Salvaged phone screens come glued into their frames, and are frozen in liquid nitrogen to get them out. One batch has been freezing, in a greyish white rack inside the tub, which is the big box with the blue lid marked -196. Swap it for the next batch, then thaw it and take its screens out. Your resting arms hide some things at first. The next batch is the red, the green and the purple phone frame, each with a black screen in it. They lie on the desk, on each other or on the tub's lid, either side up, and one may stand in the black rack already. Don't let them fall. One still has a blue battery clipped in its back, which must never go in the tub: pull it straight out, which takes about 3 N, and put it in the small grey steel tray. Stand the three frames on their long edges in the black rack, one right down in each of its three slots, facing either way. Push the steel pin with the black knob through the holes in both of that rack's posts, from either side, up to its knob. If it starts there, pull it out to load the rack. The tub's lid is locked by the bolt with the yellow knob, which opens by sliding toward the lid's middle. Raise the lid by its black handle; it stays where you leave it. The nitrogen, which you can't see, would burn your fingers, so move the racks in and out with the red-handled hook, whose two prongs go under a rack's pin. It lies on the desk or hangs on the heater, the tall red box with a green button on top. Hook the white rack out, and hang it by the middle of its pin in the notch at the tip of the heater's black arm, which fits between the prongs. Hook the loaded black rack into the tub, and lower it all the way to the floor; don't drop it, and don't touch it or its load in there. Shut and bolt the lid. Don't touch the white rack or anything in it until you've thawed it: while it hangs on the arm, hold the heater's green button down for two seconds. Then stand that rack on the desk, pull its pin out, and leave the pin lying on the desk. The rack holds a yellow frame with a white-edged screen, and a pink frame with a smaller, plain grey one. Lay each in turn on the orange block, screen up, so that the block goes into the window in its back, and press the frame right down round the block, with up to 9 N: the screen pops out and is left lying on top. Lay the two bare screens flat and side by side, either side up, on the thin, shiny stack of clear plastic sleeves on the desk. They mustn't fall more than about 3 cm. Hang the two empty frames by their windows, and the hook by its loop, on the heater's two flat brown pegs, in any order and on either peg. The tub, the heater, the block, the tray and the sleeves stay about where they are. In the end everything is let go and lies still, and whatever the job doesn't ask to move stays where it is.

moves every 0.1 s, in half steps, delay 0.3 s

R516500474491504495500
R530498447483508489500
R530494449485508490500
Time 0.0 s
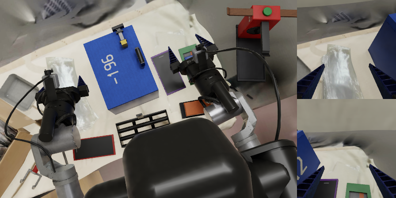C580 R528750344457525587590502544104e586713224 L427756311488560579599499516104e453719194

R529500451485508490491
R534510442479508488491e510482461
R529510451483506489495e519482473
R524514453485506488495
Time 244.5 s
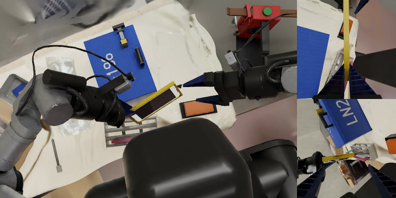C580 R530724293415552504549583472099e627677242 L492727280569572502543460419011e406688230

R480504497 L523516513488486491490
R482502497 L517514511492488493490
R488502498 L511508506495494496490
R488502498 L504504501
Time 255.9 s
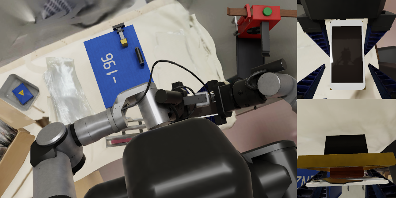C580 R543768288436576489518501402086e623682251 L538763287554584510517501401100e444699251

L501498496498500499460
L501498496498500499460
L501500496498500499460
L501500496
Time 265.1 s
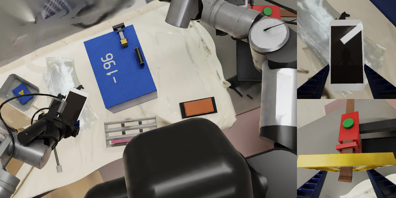C580 R572738363571567524508526404086e567660306 L427778281519587545593499464078e399684195

R504520501e494498500
R503516503
R500514500
R501514498
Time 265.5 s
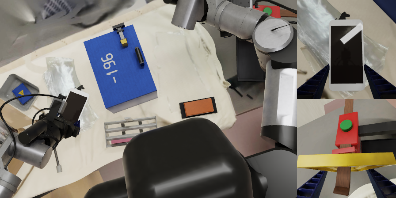C580 R575741363571567524508526404086e569660306 L427780281519587546593499463078e400685195

R500516500
R500516500
R501514498
R501508498
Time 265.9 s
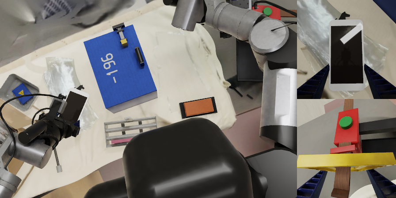C580 R576743364571567524508526404086e568661306 L427780281519587546593499463078e400685195

R500504500
hold
hold
R500504500
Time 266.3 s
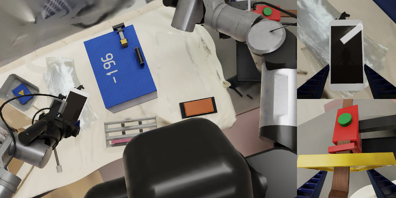C580 R576744364571567524508526404086e567662306 L427780281519587546593499463078e400685195

R498504499
hold
hold
hold
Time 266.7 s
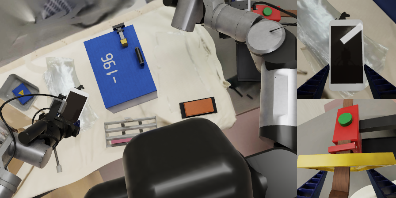C580 R576745364571566524508526404086e567662306 L427780281519587546593499463078e400685195

hold
R503502499499500502518 L500500500500498500514
R501500498499500502518 L500500500500498500512
R501500498500500500515 L501500498500500500510
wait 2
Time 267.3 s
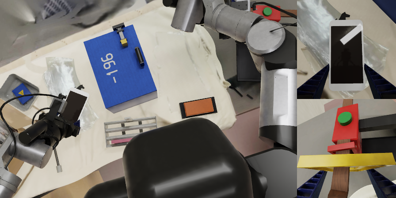C580 R576745364570567524508526404094e567662306 L427780281518587546593499464083e400685195

hold
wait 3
R473492498 L503472497500502500500
R444486496 L508442495500506500500
R444484501 L511446500
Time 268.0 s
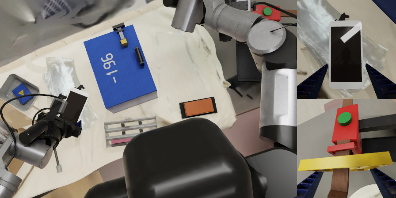C580 R576745363570567524508526404103e566662306 L427780281519587546593499464088e400685195

R448482498499498502500 L528468489499514497490
R440478495499496504500 L543478477499526497490
R448484498500496504500 L533484485500520500495
R457480488498488512500 L536486483498520499491
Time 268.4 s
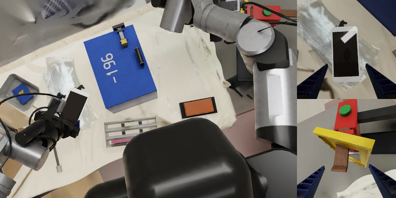C580 R567743362571567524509526404103e561662306 L429771280520587545591501459087e397680194

R451476476492480521500 L545482476498530499492
R442468472493472525500 L553480473499534497487
R439472469492470527500 L555480473499536497491
R439472469492470527500 L555480473498536499487
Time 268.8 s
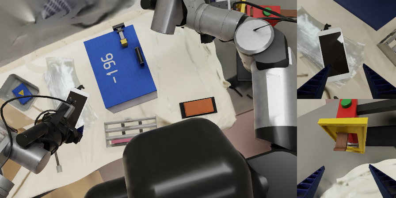C580 R557740360565571527513524404103e561659306 L436768276527587540582501443074e395676195

R441470470493472525500 L552478475500534500491
R443470468493472525500 L555478473499534497487
R446470467492472527500 L553480471498534499491
R449470464492472527500 L553480473498534499487
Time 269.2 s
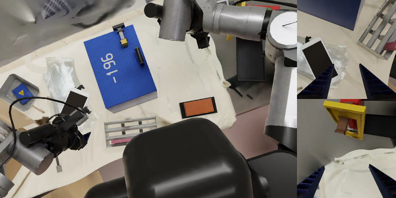C580 R545734353544583533528522407103e573650306 L446764270536588532564501423058e394673198

R453470461493470525500 L555480471498536499491
R456472458491472524500 L555478473499536497488
R458472457490472526500 L555478471499534497491
R461472456492472527500 L555478473498534499487e508522524
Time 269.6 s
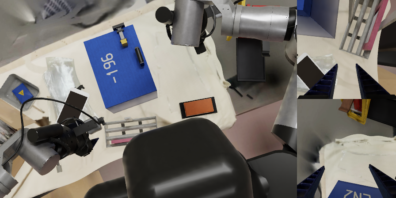C580 R534728346521591535543524413103e583645304 L456760264543588521542501409041e393672201

R464472453493474525500 L555478471498536499491
R466472449493474525500 L535484485501520498500
R469472450493472525500 L513494494
R472472449493472525500
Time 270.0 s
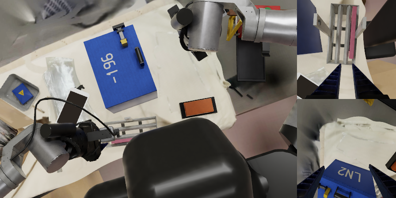C580 R526723337496595531556527422103e593642300 L467757259546588508517500401025e394675206

R472470449493474525500
R473470445491474524496
R475470446491474524500e538506473
R479474452494476523500e533508474
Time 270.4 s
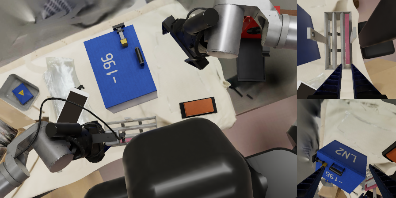C580 R519717325474594522566534433103e602640295 L469755258547588506512501401023e395676207

R483478460494480521500
R487482467494486517500
R494488483497494508500
R494490487500494506500
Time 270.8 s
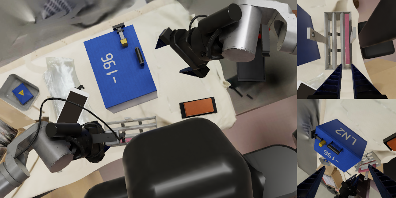C580 R514712314455589509571542444099e609640290 L469755258547588506512501401023e395676207

R491488484499490508500
R493490485497492508500
R495492490497496508500
R496492492500496506500
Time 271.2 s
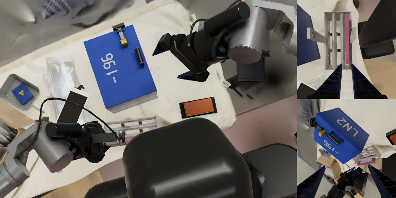C580 R512710309448586504572546448099e611640288 L470755257547588506512501401023e395676207

R496492492500496506500
R495492490498496506500
R497494490499496504500
R496494494500496504500
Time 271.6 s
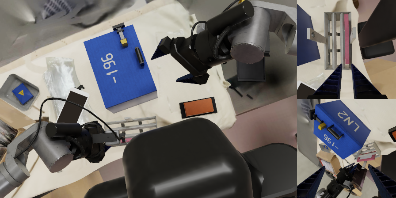C580 R511708306444583500572549451099e612640287 L470755257547588506512501401023e395676207

R498494499
hold
hold
hold
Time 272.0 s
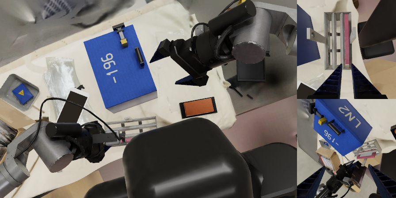C580 R510708304442581497573550453099e613640286 L470755257547588506512500401023e395676208

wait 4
L506518500
L513532499499500502500
L509534499
L506528502
L505524504
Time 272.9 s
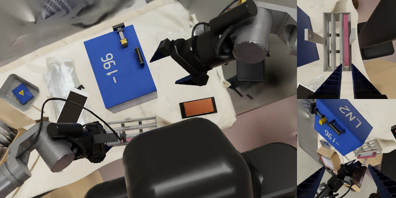C580 R510707305442581498572551453099e613640286 L471757257548588506512500401023e395678208

L507520505
L502512505
L500510504
L500512504
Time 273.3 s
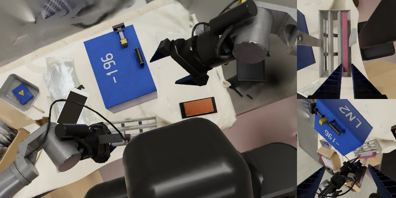C580 R510707305442581498572551453099e613640286 L473762257547588505512499401023e398682208

L502514505
L502514505
L502514505
L499508504501500503478
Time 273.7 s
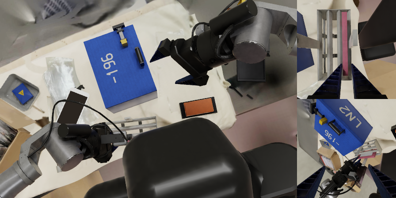C580 R510707305442581498572551453099e613640286 L474764257547588505512499401023e399684209

L497504503501500503478
L497502503503500503490
L497502503503500503490
L497502501502500501490
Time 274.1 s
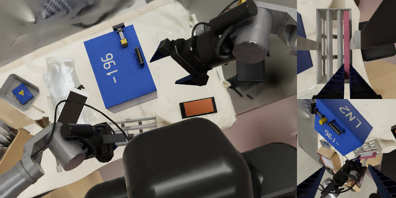C580 R510707305442581498572551453099e613640286 L475766257547588505512499401011e399685209

L497502503
L497502503
L497502503
L497502503
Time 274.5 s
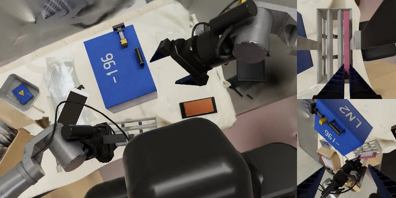C580 R510707305442581498572551453099e613640286 L475766257547588506512500401011e399685209

L497502503
L497502503
L497502503
L497502503
L497502503
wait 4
L497486501
L496470500
L499444502
L503428499
L502440501
L501440503
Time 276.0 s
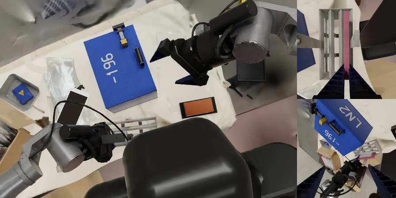C580 R510707305442581498572551453099e613640286 L474762257546589506513501401011e398683209

L500430504
L501426509
L500426511
L500426511
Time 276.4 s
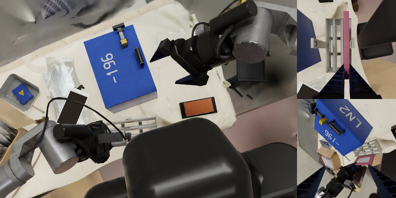C580 R510707305442581498572551453099e613640286 L473750258546589506513500401011e395677210

L500428513498502499490e495474519
L508448524489496490490e504498525
L516468538482490480490
L516482544476486478490
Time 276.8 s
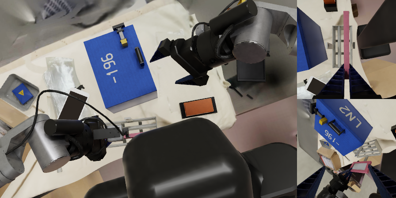C580 R510707305442581498572551453099e613640286 L473735259546589506512500401011e393670214

L517486547474486478490
L519486546475486476490
L519488546473486475490
L519488546473486475490
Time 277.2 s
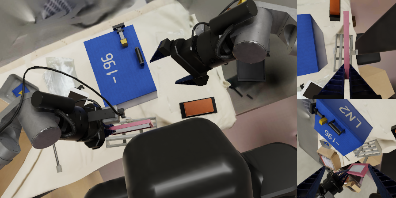C580 R510707305442581498572551453099e613640286 L476729267557582497518484403011e395672220

L519486547473486475490
L519486546473486475490
L519486546473486475490
R492504499 L520486544473486475490
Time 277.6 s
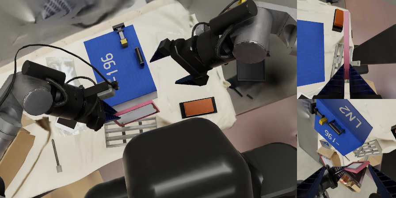C580 R510707305442581498572551453099e613640286 L479727276571569489523462410011e400678228

R484510496 L519486546473486475490
R487506495 L511490528486492486490
R489504496 L510490525487494489490
R487504495 L514486526485492484490
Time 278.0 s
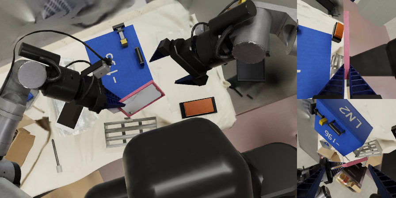C580 R509708305442581498572550452099e612641286 L483725285584553485523441422011e407683236

R485506494 L515488529485492484490
R491502497 L507490515491496490490
R493502495 L508488514493496491490
R492502497 L510490514491496490490
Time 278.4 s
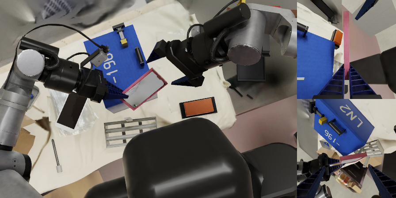C580 R507709304442581498572550452099e611642288 L485724291589543485521431431011e411685241

R491502497 L510490514493496491490
R491502497 L508488514495498492490
R492502497 L506488513493498491490
R492502497 L508488514493496491490
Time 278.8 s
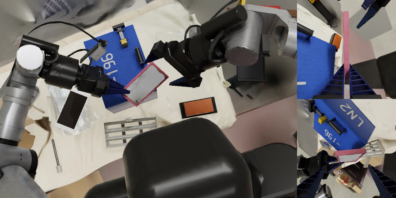C580 R506710304442581498572550452099e610643289 L486723294592537485519426436011e415687243

R492502497 L508490514494496493490
R494500498 L505490508498498495490
L503490503
L503490499
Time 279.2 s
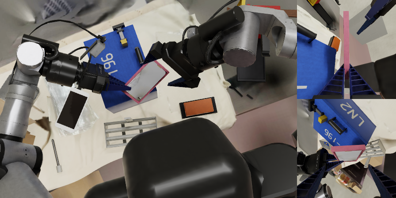C580 R505710304442581498572550452099e609643290 L487723296594532486518422440011e417687246

L504492500
L504492501
L502492501
L502492501
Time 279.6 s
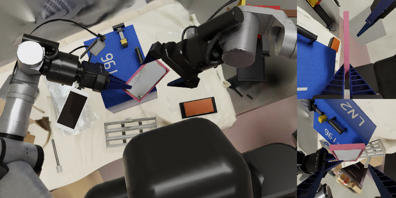C580 R504710304442581498572551453099e609643290 L488722297594531486517421441011e418687246

L504492500
L504492500
L502492501
L502492501
L502492501
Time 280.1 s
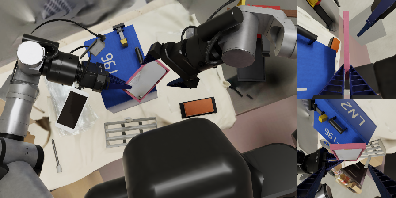C580 R504710304442581498572551453099e609643290 L488722297594531486517421441011e418687246

L504492501
L502492501
L503492499
L504492500
L504492501
L502492501
L502492501
R488520498 L504492501
R480536497 L504492500
R479536494 L503492499
R484530496 L502492501
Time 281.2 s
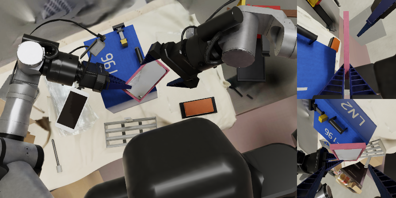C580 R504711304442581498572551453099e609644290 L488722297594531486517421441011e418687246

R486522497 L502492501
R490518498 L502492501
R491516501 L502492501
R492514499 L502492501
